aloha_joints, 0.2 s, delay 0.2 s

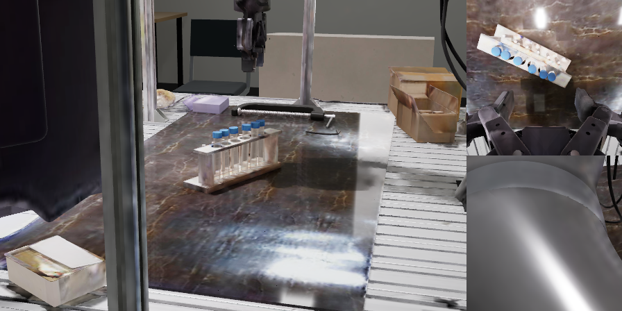R joints -3 20 0 -89 0 71 0, 512 -35 225, -2 0 -100, -5 -100 0, 78. Camera 248 1313 434, 21 -94 -28, -98 -22 0
[-0.047, 0.353, 0.005, -1.560, -0.007, 1.238, 0.000, 1.00]

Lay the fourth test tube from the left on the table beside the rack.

[-0.089, 0.315, 0.025, -1.640, 0.033, 1.134, -0.170, 0.54]
